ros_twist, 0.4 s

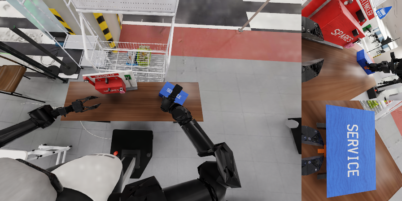R 434 -397 104, 30 -19 -93, -55 -84 0, 23. L 416 149 149, 39 -88 -26, -87 -26 -41, 43. Camera 240 -253 854, 26 0 -97, 2 -100 0

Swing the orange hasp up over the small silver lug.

right_twist: {linear: {x: -0.016, y: 0.012, z: 0.054}, angular: {x: 0.00, y: 0.00, z: -0.01}}
right_gripper: {position: 0.024}
left_twist: {linear: {x: 0.000, y: 0.000, z: 0.000}, angular: {x: 0.00, y: 0.00, z: 0.00}}
left_gripper: {position: 0.043}
